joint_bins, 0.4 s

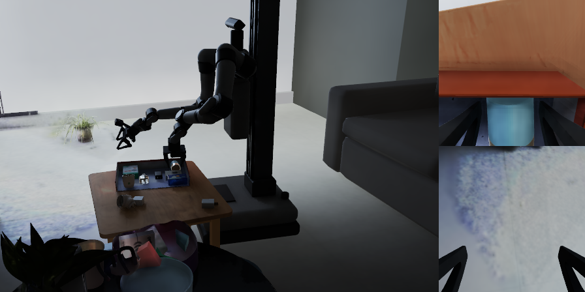R joints 5 13 0 -97 -1 39 1, 600 -281 37, 76 -14 -64, 0 -98 22, 89. L joints -30 45 -74 -117 -13 55 -42, 345 66 27, -1 -17 -99, -100 4 0, 56. Torso joints 301. Base. Camera 574 1972 820, -21 -91 -34, -97 23 0

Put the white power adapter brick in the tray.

128 128 128 128 128 128 128 252 122 139 130 108 139 140 128 161 128 128 128 128
